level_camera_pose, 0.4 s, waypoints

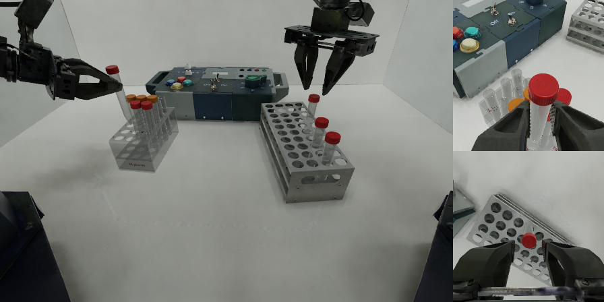R 169 170 433, 0 100 -2, 63 -1 -77, 33. L -212 152 414, 73 42 55, 60 -1 -80, 15. Camera 313, -1 60 80, 100 2 0
R542542358500600498563499423033 L447538353573542555560499420015

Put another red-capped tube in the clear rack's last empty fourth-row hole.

R542545358500600498563499423033 L447551354572542555560499420000
